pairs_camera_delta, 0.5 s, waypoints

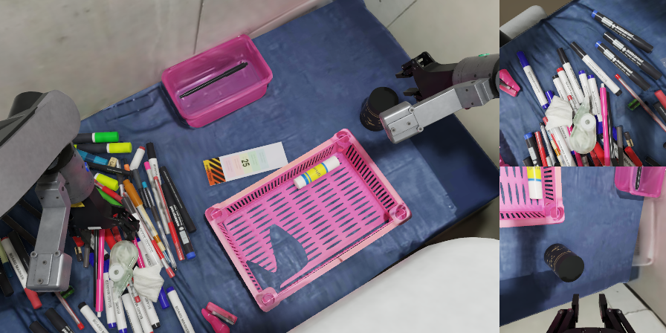R 261 -138 833, -28 -13 95, -44 -86 -24, 25. L -225 108 802, 10 56 82, -100 6 8, 65. Camera 900, 0 -35 -94

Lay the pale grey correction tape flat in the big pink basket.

R: position x=+0 y=+0 z=+0 grip=-1 | L: position x=+8 y=+44 z=+60 rotation rx=+2.0 ry=+0.1 rz=+0.4 grip=-7
